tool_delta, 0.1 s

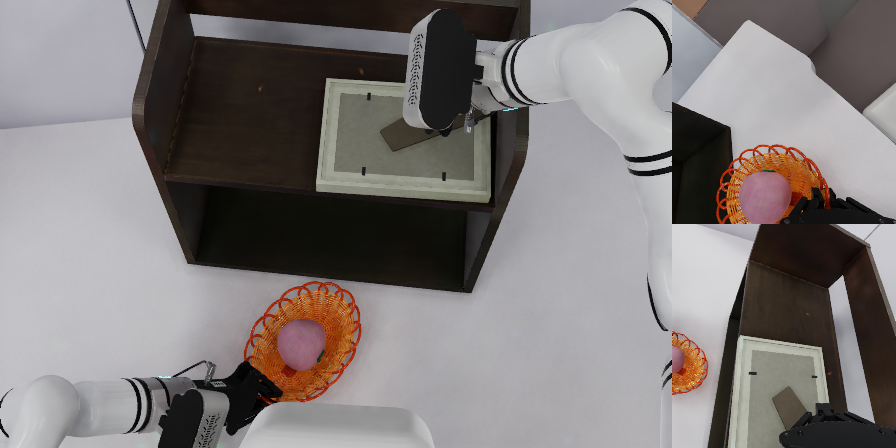R 87 757 518, -39 81 43, 9 -44 90, 0. L -78 1040 260, 67 71 23, -36 58 -73, 7. Camera 1094, 0 90 43, 100 0 0

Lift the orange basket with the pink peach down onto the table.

R495522518493493499500 L491508510500500500493
